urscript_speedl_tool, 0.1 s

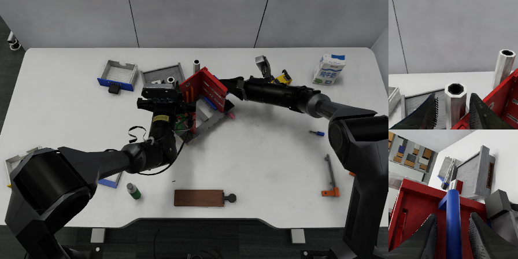R 81 731 487, -90 24 37, 37 87 32, 29. L -64 670 444, 7 27 96, 100 0 -7, 28. Camera 840, 0 90 43, 100 0 0

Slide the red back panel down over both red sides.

speedl(in_tool([0.025, 0.011, -0.099, -0.13, 0.13, -0.09]), a=5) # right
rq_move(180) # right
speedl(in_tool([0.023, -0.007, -0.079, -0.12, 0.07, 0.02]), a=5) # left
rq_move(184) # left
